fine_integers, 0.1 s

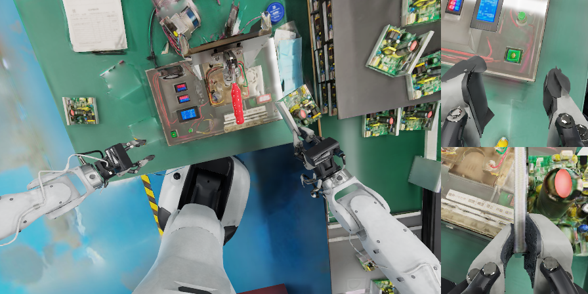R 465 -176 264, 57 65 -50, 76 -65 0, 8. L 271 252 215, 51 -59 -63, -75 -66 0, 44. Camera 465 53 777, -21 -5 -98, 28 -96 -1
46482,-17576,26384,-21941,-10010,-12626,785,27097,25222,21533,23221,-10543,11103,4403

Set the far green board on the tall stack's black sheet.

53257,-18515,27611,-23401,-7971,-13492,0,26070,32465,19676,24995,-8258,11705,4854
